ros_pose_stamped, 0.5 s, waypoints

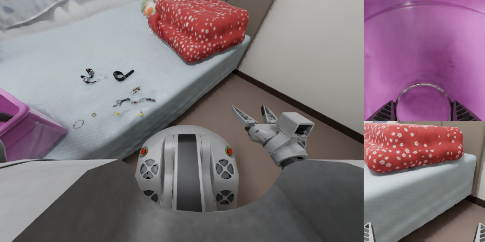R 287 -258 121, 94 0 -34, 0 -100 1, 119. L 213 772 61, 6 12 -99, -88 48 0, 65. Base. Head 0 62. Camera 35 25 482, 46 0 -89, 0 -100 0
right_pose: {position: {x: 0.2870, y: -0.2576, z: 0.1205}, orientation: {x: 0.819, y: 0.004, z: 0.573, w: 0.002}}
right_gripper: {position: 0.1191}
left_pose: {position: {x: 0.2133, y: 0.7719, z: 0.0608}, orientation: {x: -0.510, y: 0.858, z: 0.036, w: 0.059}}
left_gripper: {position: 0.0654}
base: {forward: 0.0000, left: 0.0000, turn_left: 0.000}
head: {pan: 0.000, tilt: 1.084}

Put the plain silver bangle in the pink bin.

right_pose: {position: {x: 0.2870, y: -0.2576, z: 0.1208}, orientation: {x: 0.819, y: 0.004, z: 0.573, w: 0.002}}
left_pose: {position: {x: 0.2098, y: 0.7769, z: 0.0396}, orientation: {x: -0.514, y: 0.856, z: 0.028, w: 0.048}}
left_gripper: {position: 0.0616}
head: {pan: 0.000, tilt: 1.083}
